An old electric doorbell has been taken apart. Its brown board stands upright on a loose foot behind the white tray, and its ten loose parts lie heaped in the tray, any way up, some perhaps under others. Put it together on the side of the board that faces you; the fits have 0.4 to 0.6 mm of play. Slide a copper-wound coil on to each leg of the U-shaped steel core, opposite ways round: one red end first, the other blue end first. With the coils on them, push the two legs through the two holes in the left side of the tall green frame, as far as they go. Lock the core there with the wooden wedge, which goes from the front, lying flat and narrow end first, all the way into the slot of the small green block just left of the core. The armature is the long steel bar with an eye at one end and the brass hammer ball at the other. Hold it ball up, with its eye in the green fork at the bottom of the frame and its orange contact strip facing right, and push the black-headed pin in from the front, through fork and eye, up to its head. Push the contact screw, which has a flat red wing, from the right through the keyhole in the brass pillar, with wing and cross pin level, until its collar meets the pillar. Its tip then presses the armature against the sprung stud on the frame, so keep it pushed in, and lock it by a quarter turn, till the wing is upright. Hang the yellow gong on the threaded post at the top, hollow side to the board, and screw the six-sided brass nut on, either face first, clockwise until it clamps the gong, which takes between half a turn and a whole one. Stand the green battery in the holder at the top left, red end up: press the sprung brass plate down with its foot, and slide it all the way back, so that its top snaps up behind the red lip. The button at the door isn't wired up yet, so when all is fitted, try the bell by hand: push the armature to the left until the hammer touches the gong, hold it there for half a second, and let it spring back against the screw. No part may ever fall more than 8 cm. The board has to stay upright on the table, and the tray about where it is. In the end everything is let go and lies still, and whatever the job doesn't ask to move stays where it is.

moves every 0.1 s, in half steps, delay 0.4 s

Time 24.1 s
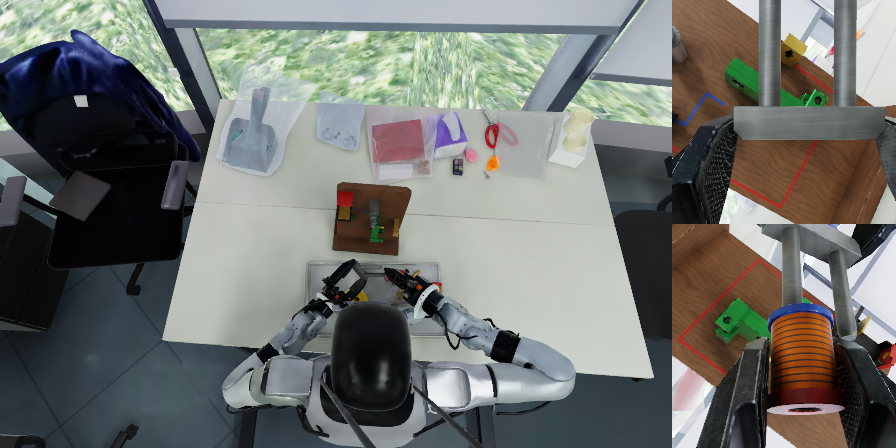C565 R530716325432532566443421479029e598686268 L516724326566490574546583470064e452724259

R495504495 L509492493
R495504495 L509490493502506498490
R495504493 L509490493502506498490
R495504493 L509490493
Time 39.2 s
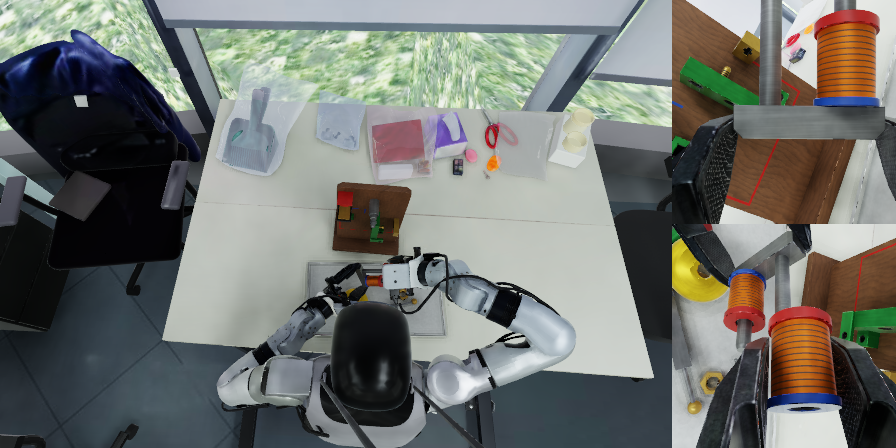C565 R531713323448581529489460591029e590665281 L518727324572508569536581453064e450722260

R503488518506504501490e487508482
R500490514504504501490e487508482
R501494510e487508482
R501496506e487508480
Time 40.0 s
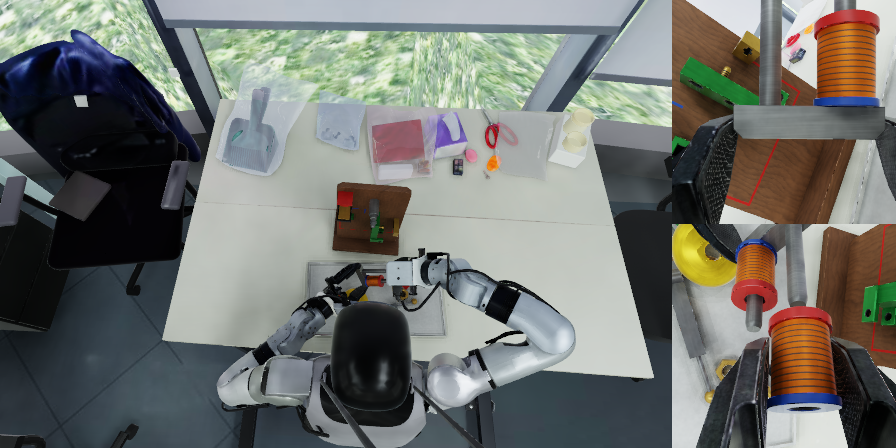C565 R534717323451583527494466594029e589663281 L518727324572508569536581453064e450722260

R496502501
R494504499
R492506499500498500490
R492508499
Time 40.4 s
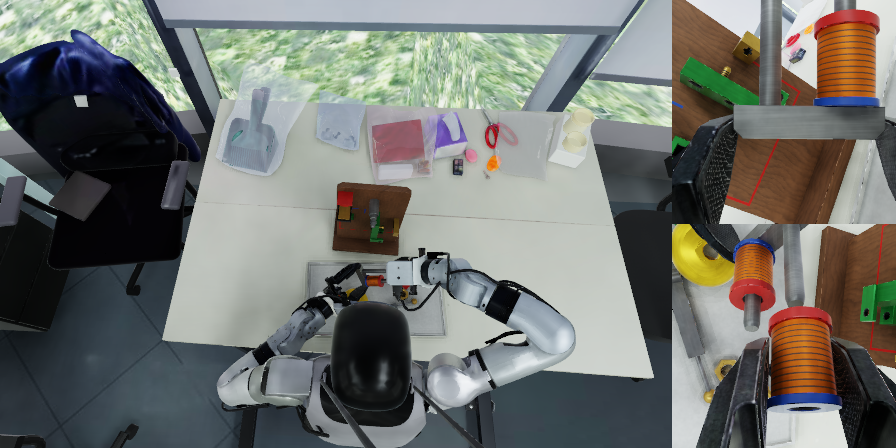C565 R534716323451583527494466594029e589663282 L518727324572508569536581453064e450722260

R496506499
hold
R496504499
R492508499
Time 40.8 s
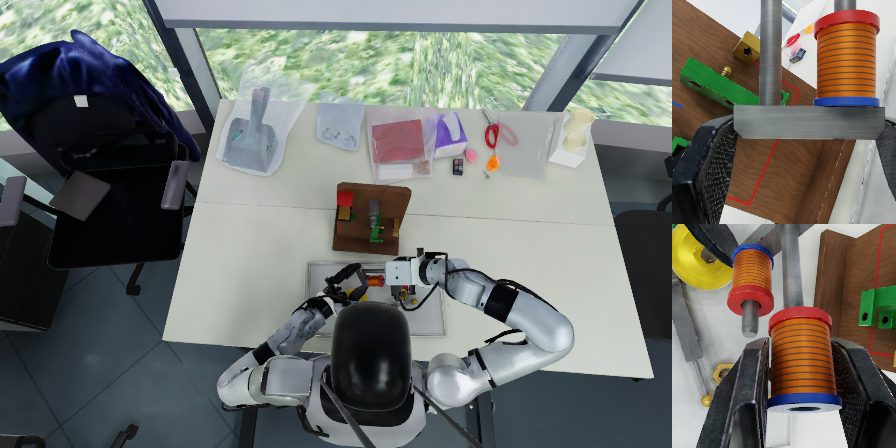C565 R533717324451583527494465594029e589663282 L518727324572508569536581453064e450722260

R490508501
R490508501
R490508501
R488508502
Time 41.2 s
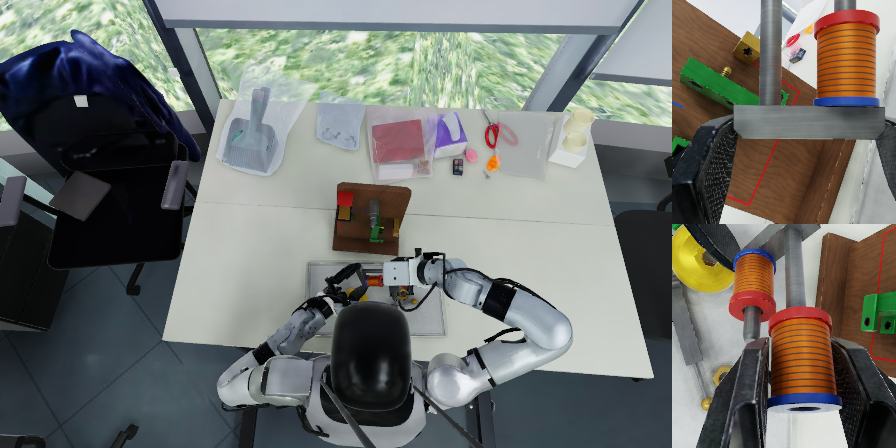C565 R532717324450583527493465594029e588663283 L518727324572508569536581453064e450722260

R492504501
hold
hold
hold
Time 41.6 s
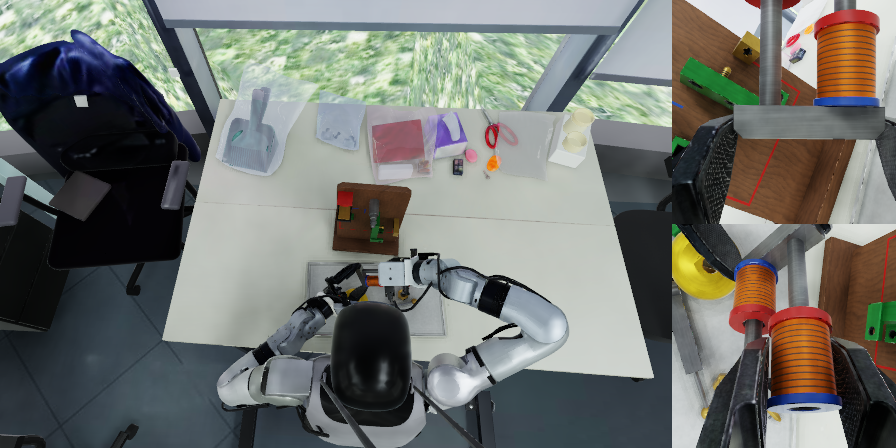C565 R530719324451583526493466594029e587662285 L518727324572508569536581453064e450722260

R496504501
R490506501
R486508504
R486508504
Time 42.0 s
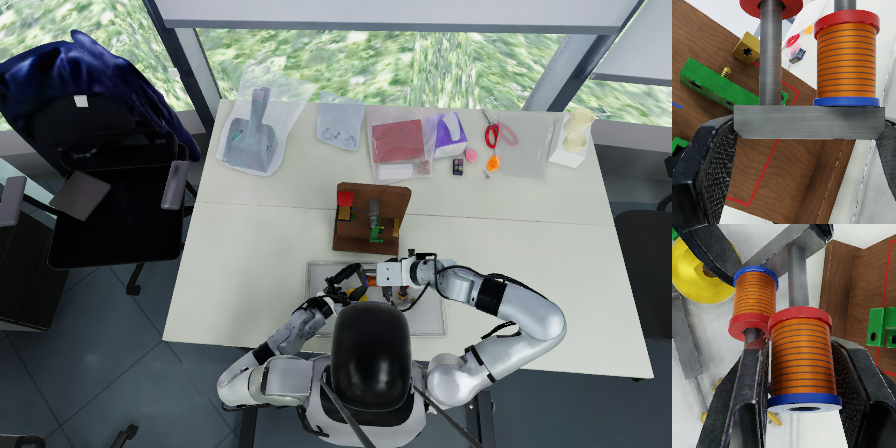C565 R529719324451583526493466594029e586662287 L518727324572508569535581453064e450722260

R492504501
hold
hold
hold
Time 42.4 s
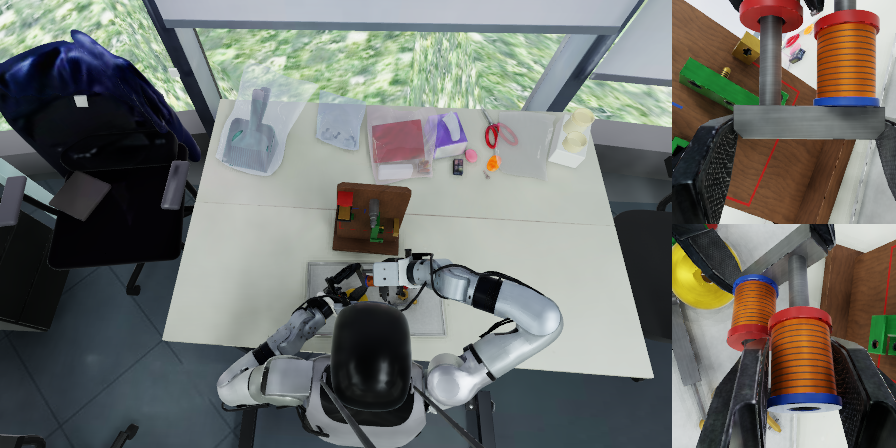C565 R527720324451583526493466594029e585662288 L518727324572508569535581453064e450722260

R498500498500500500514
R498500498500500500509
R500502498498500500505
R499502496
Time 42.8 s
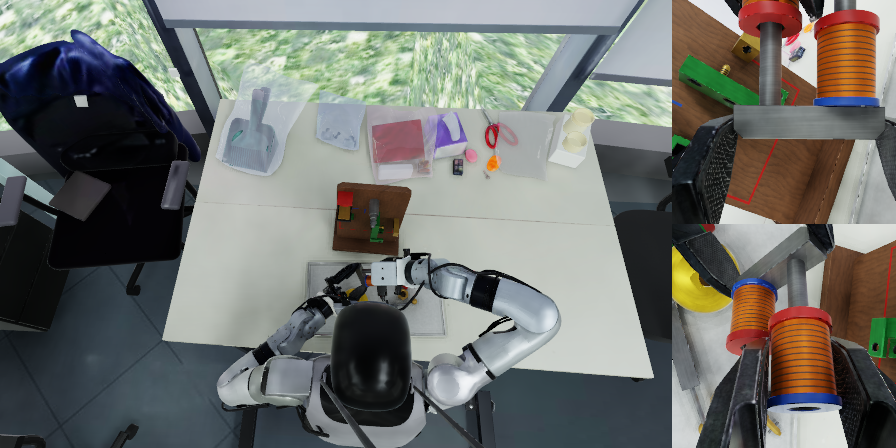C565 R526721324451583527493466594029e584662289 L518727324572508569535581453064e450722260

R499502496
hold
R509488495
R515478492
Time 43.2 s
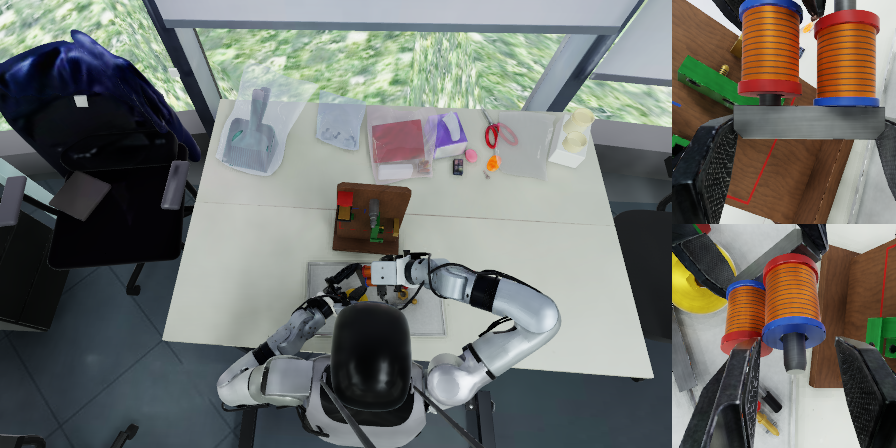C565 R526720325451583528494465594037e584662289 L518727324572509569535581453064e450722260

R519474491
R516476496 L498506502
R512480496 L498506502
R510482499 L498504502
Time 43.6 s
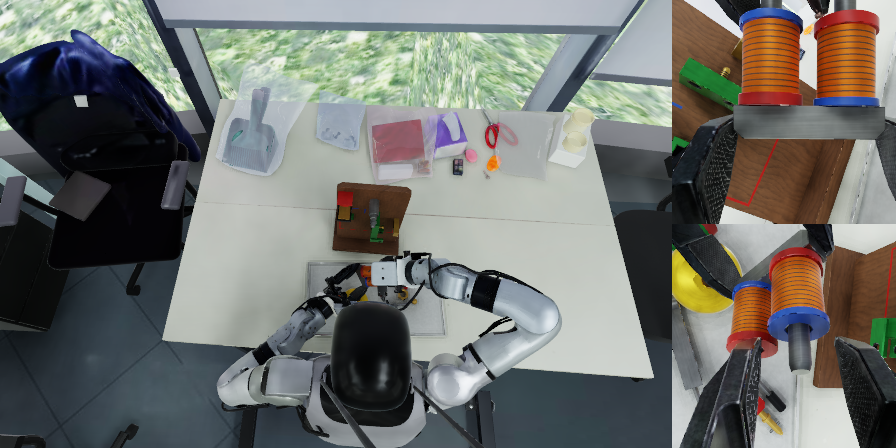C565 R527719323451583526493467594037e585662288 L518727323573507568536581453064e450722260

R512484498
R510484501
R510484501
R508486501
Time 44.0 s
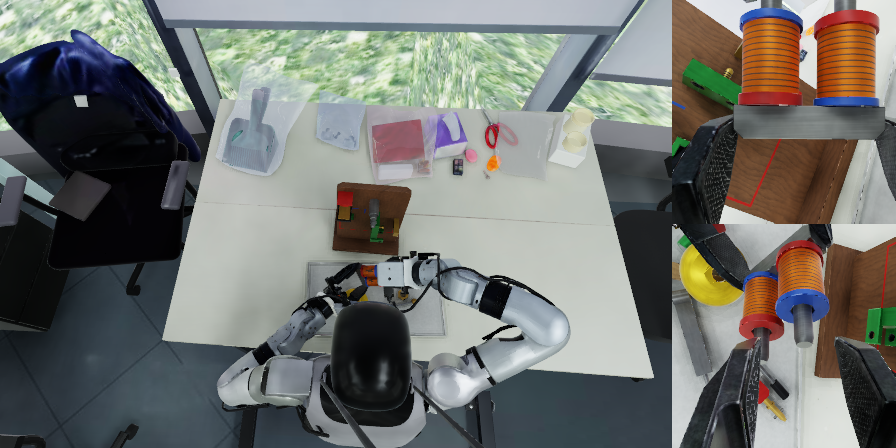C565 R529716322450583525494468595037e587661284 L518727324572507569536581454064e450722260

R506490503
R503496506
R503496506
R503496506
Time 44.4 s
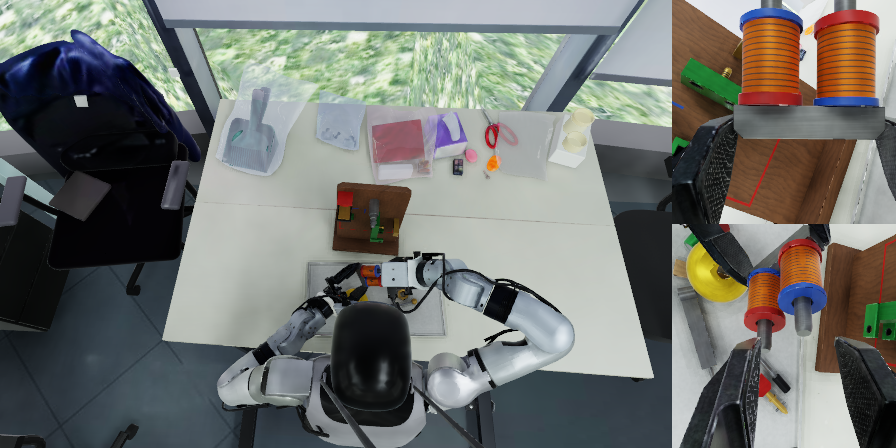C565 R531713321450583524494468595037e588661282 L518727324572508569536581453064e450722260

R503496506
R501498506
R501498504
hold
hold
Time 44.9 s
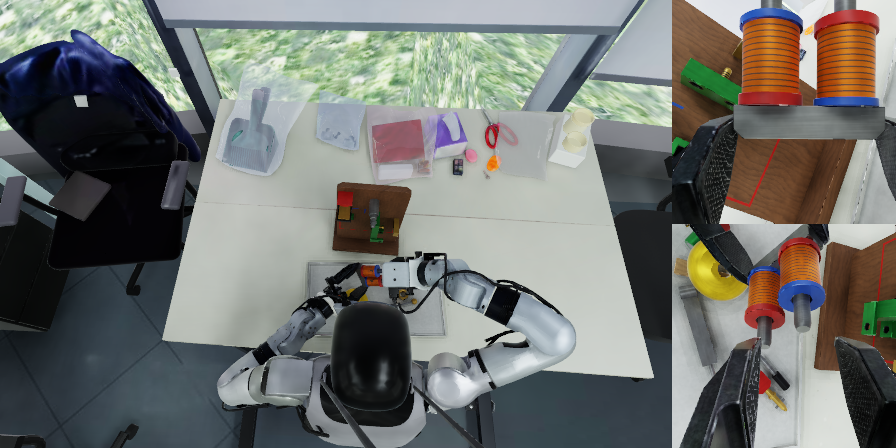C565 R531713321450583525494468595037e588661281 L518727324572508569536581453064e450722260

hold
R522498501488510504500 L488494518512496510490
R542496500473520508500 L476486534521492521490
R553498505460534516500 L466480547530488528490
R551504507455542523500 L461478552532486530490
R536506511454548531523 L461478554532486530490
R520506515454548535523 L459476556532484530490
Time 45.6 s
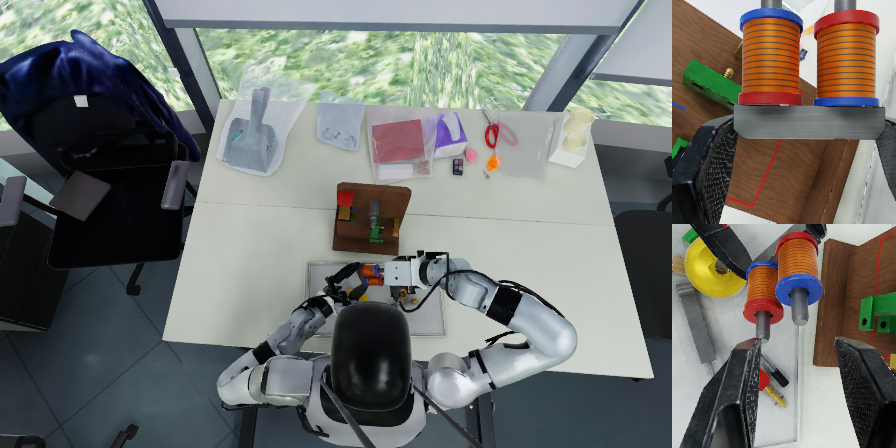C565 R533712321450583525497470595037e589662280 L517726325572508569533583456064e450722261

R501504518453542539513 L459476556532484530490
R486502518451538541500 L457476556532484530490
R478498515448530544500 L459478554530486528490
R474492514446526544500 L463476552530486524490
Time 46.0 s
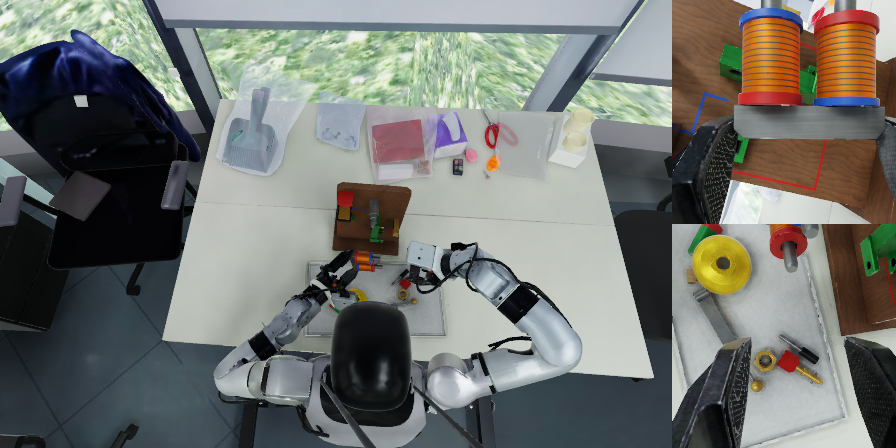C565 R542712324444581518524495597052e591664278 L512723333567506574520594474064e448720265

R475490512443524542500 L474480546520490515490
R477490511443526542500e489528538 L482484545513492508490
R480494513452534545500e504538518 L488490542506494503490
R480492517464542545500 L491494540
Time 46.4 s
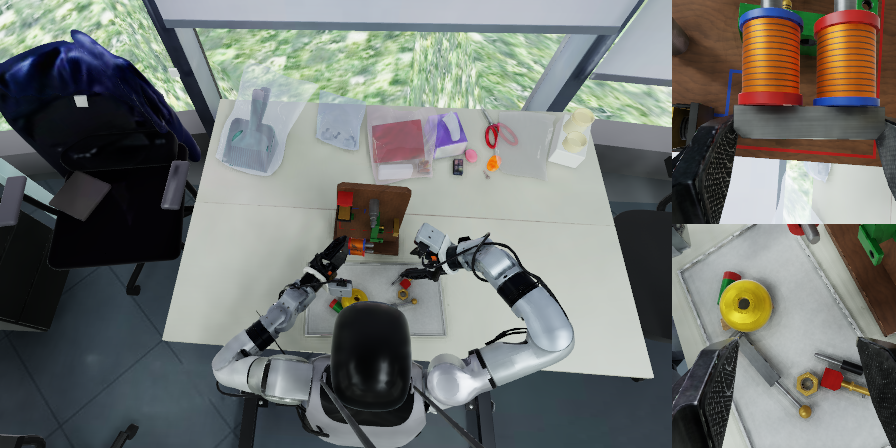C565 R540713327430571509541530586059e589665283 L507720341561504579505599491064e447718270

R477488525486548546500 L493496537
R482482531500552546500 L491496538
R482456545526554543500 L492496527
R491452550534560544500 L492496515
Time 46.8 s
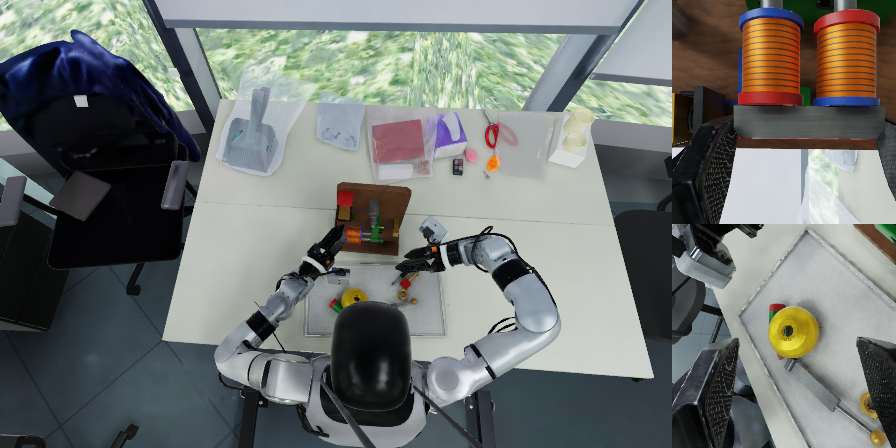C565 R537716328416555502544566561059e588673288 L505718348559502581499600498064e448718274

R504458554540566539500 L493492509
R497470551540562537500e462602431 L493488509
R493482535533550532500e450596444 L491488509
R498486527527540522500 L493488507
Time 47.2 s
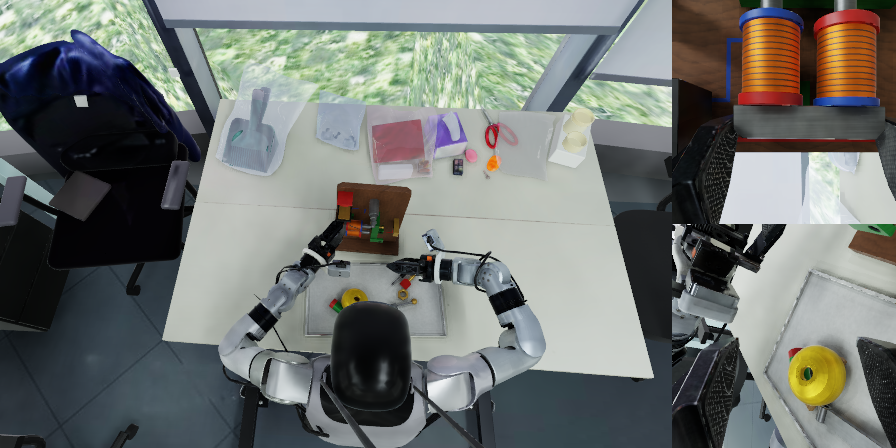C565 R533723330409534525542581541059e592699281 L505719352559503581498600497064e449718278

R502486514519520507500 L493490507
R496488501511506505500 L493490507
R493488493 L495492505
R491488491 L496496503
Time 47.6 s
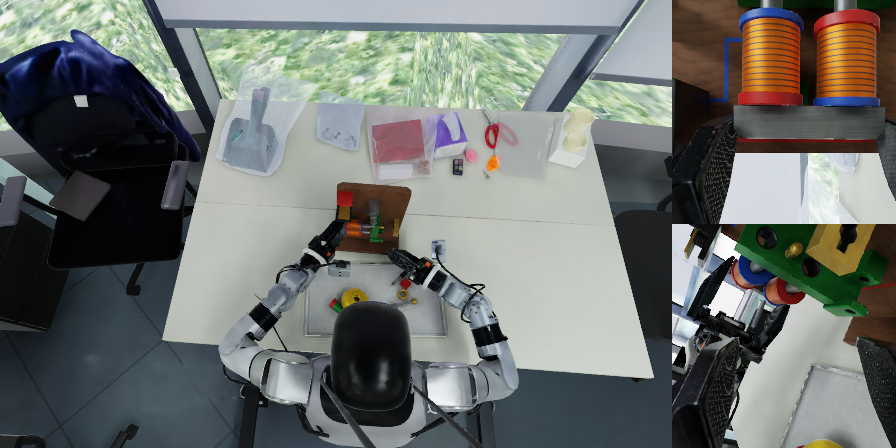C565 R532721338421507561538583540059e587717268 L505719353559503581499600497064e449718278

R491490491
R491490491
R493492491
R493494493
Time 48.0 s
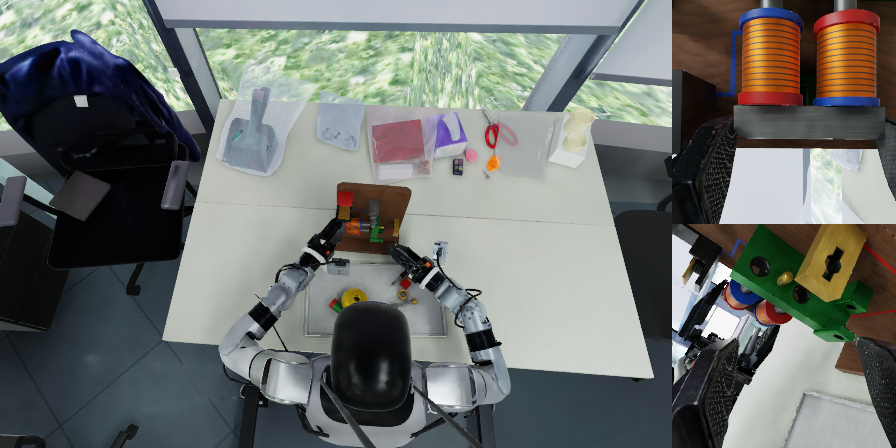C565 R533721340426503567540582542059e584720266 L504718353558502581499600498064e449718278

R495498497
hold
hold
hold
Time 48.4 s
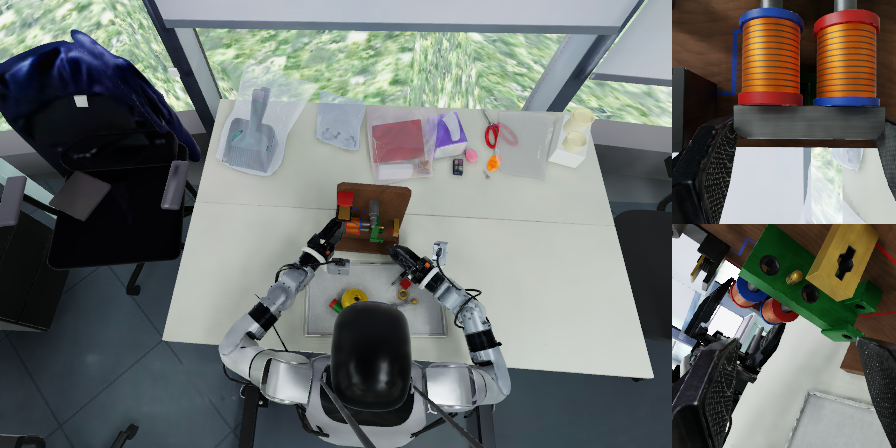C565 R533720339425501566539581543059e584720266 L504718353558502582499600498064e449718278

hold
L504498501
L508498501
L508498501
L508502499
L512502496
L514502496
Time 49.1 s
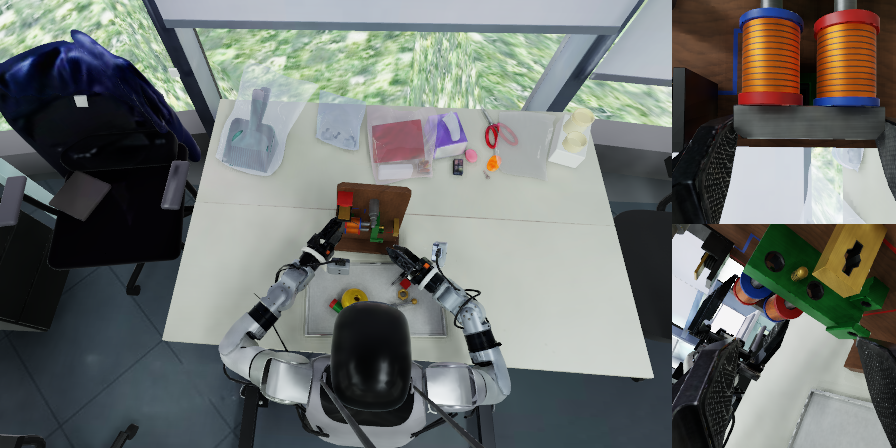C565 R532720339424501565539582543059e584720266 L504718354558501582500600499064e449718278

L516502496
L518502496
L518502496
L518502496
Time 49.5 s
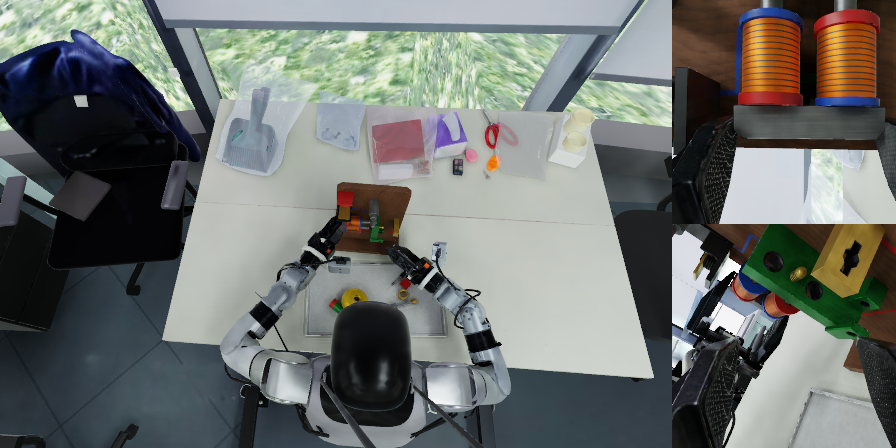C565 R532720339424501565539582543059e584720266 L505718354557501582500600498064e450718279

L516502496
L513500494
L513500492500506502490
L513500492500506502490
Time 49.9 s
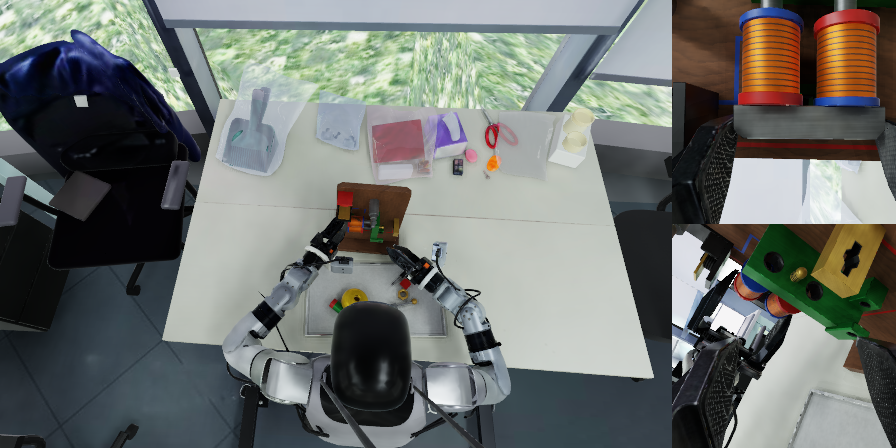C565 R532720339424501565539582543059e584720266 L506718354557501582501600498064e451719279

L513500492500506502490
L513500492
L513500492
L513500492
L511500492
L511500494
L511500494
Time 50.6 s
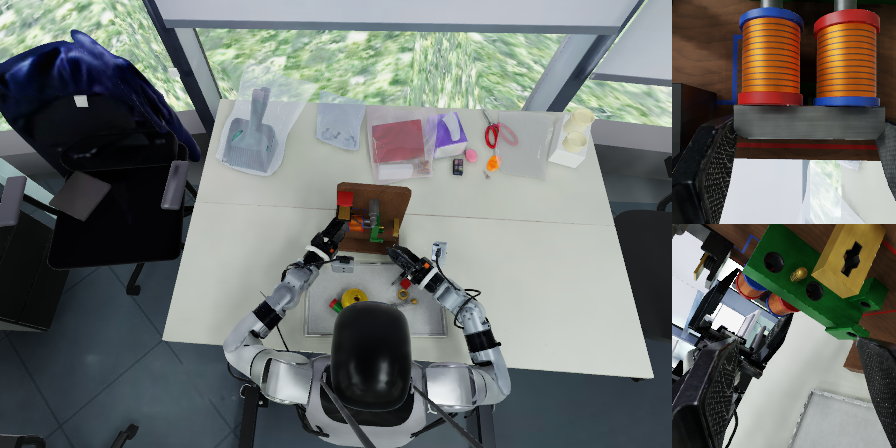C565 R532720339424501565539582543059e584720266 L506718355556502583500600498064e451719279

L509500495
L507502495
L507500495
L507500495
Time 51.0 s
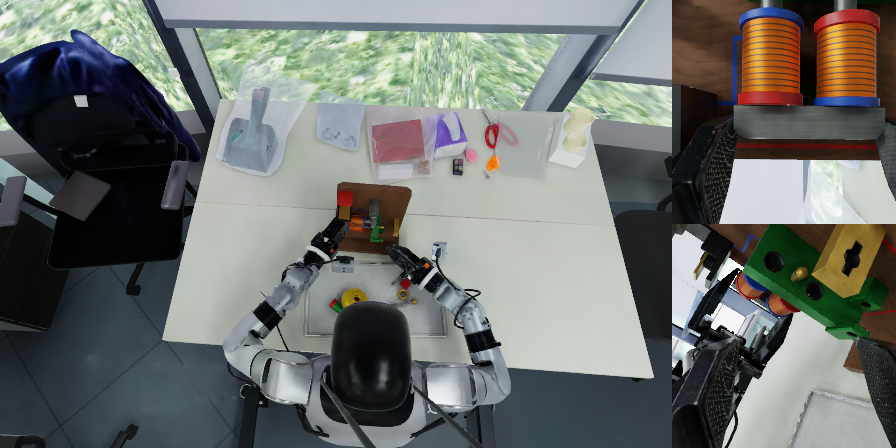C565 R532720339424501565539582543059e584720266 L506718355556502583499600498064e451719279

L507500495
L509500495
L509500495
L507502495
L507502495
L503502495
L499502496
L497502496
L492502497
L492502499
L490500501
L488500502
L488500500
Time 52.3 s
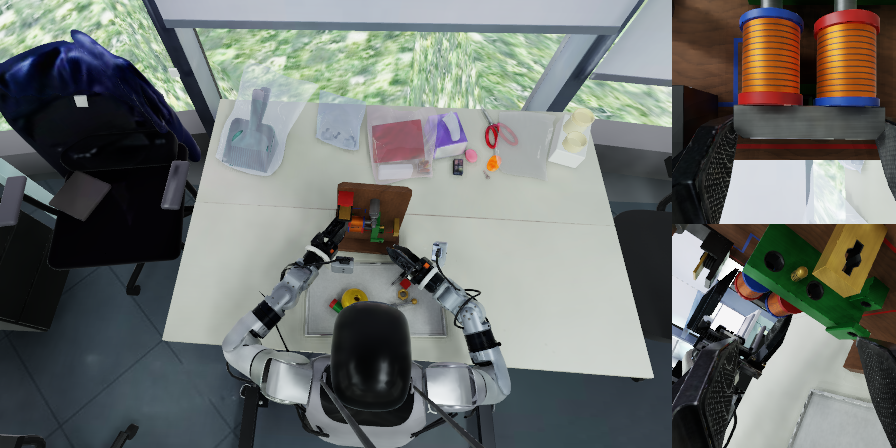C565 R532720339424501565539582543059e584720266 L506718354558502582498600499064e451718279

L488500498
L490500497
L490500499
L488500502
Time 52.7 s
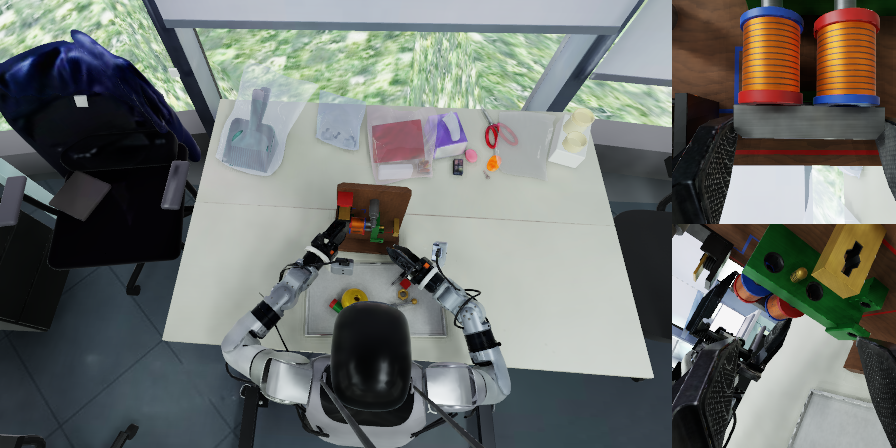C565 R532720339424501565539582543059e584720266 L507718353559502581499600499064e450718279

L488502504
L488502504
L493502505
L497502505
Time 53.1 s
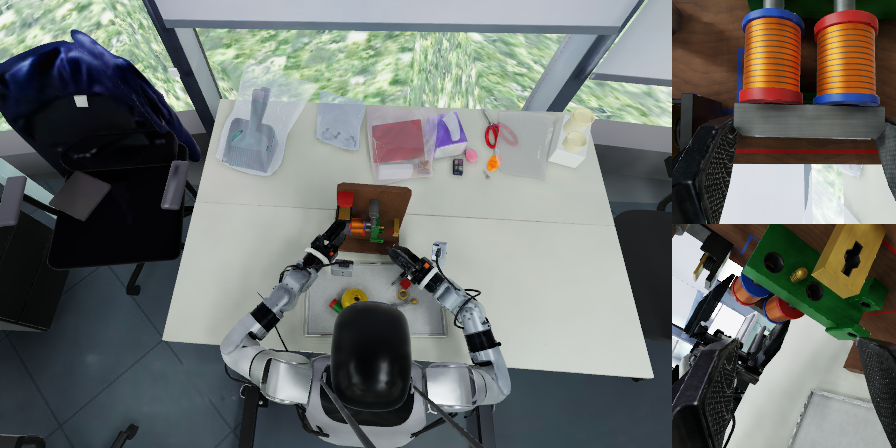C565 R532720339424501565539582543059e584720266 L507718352559502581499600498064e450718278

L501502504
L503502504
L505502503
L506500503
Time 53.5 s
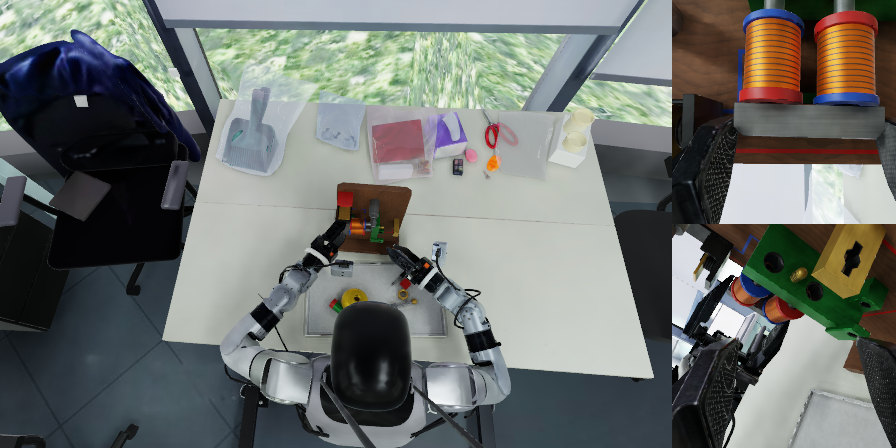C565 R532720339424501565539582543059e584720266 L507718352559502581499600498064e450718278

L503502504
hold
L499500504
L499502504
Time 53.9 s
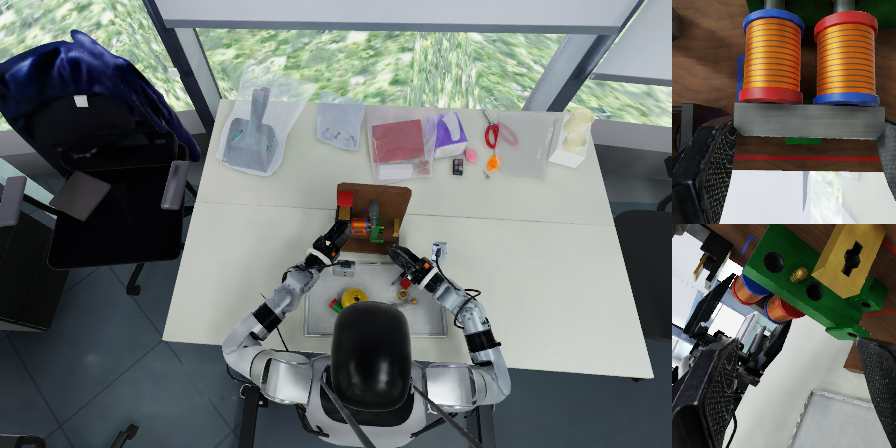C565 R532720339424501565539582543059e584720266 L508718352559502581500600498064e451719278

L499502504
L496502503
L496502503
L496500503
L496500503
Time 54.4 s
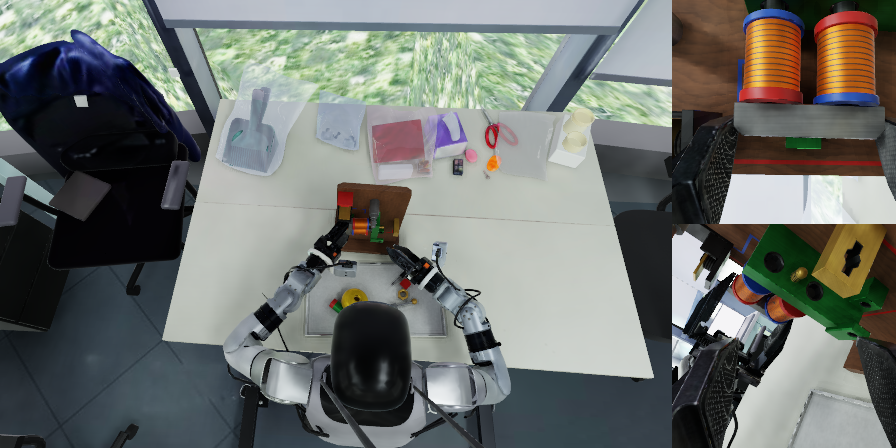C565 R532720339424501565539582543059e584720266 L508718352559502581500600498064e451719279

L496500503
L496500503
hold
L505502503500504500490
L511502505500508500490
L509502505500508498490
L510502503499510496490
L514502502499512496490
L514502502500512498490
L508502499500508498490
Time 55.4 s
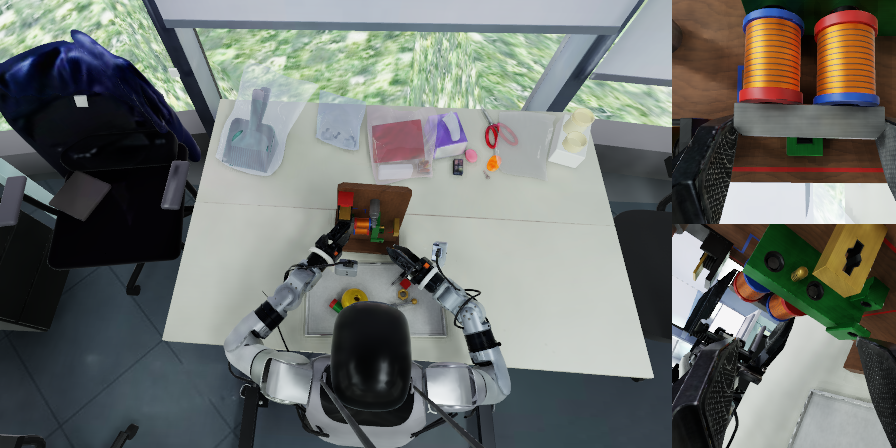C565 R532720339424501565539582543059e584720266 L510717353560502580499600499064e452719280

L504502497
L504502497
L504500497
L504500497
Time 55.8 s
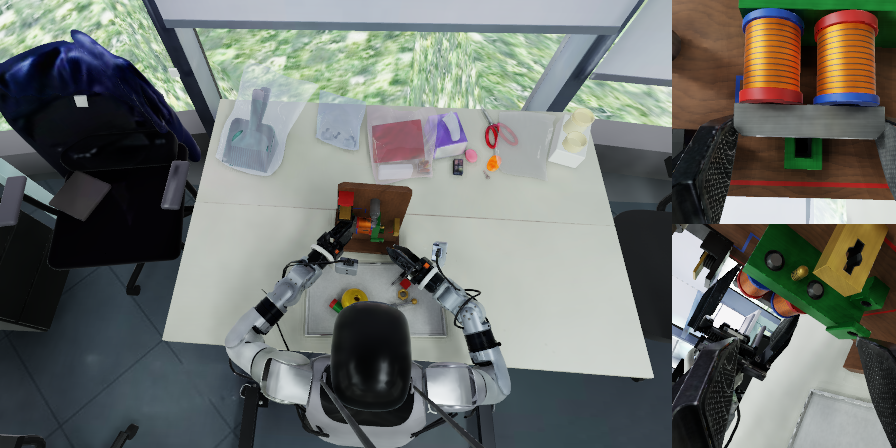C565 R532720339424501565539582543059e584720266 L511718353564500577500600499064e452718281

L504500497
L504500497
hold
hold
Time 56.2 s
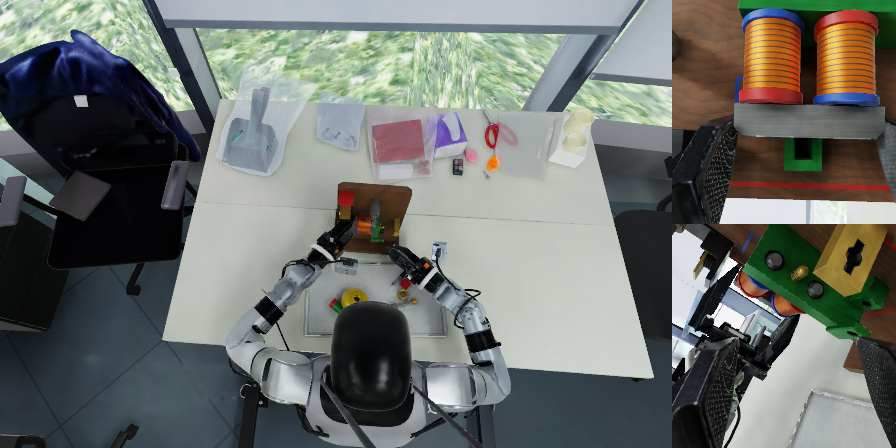C565 R532720339424501565539582543059e584720266 L511718354565500576500600499064e452718282

hold
R494498487513490490500 L502500498500500500514
R488498475526482482500 L502500498500500500505
R481506462540468470525 L496498503
R475512453546462465525 L491494507502494498500
